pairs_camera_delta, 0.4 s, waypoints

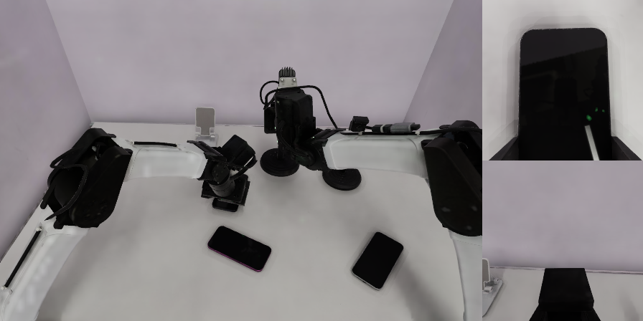R 105 -137 796, 2 -54 84, 100 -2 -4, 25. L -35 95 883, 10 35 93, 97 18 -17, 72. Camera 676, 1 -75 -67

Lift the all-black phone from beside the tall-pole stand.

R: position x=+0 y=+2 z=+2 rotation rx=-0.1 ry=+0.1 rz=-0.1 grip=-21 | L: position x=-5 y=-21 z=-65 rotation rx=-0.2 ry=+11.9 rz=-11.3 grip=-22
